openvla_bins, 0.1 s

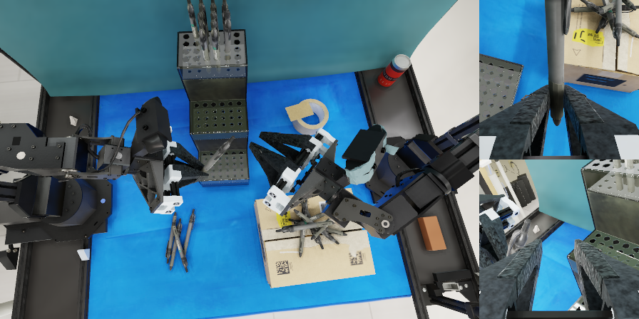R 36 -28 424, -78 -58 24, 61 -62 49, 25. L -70 23 487, 78 13 61, 25 83 -50, 8. Camera 779, 0 -29 -96

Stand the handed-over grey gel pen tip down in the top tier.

130 131 126 128 124 127 120 127 124 123 141 133 134 0
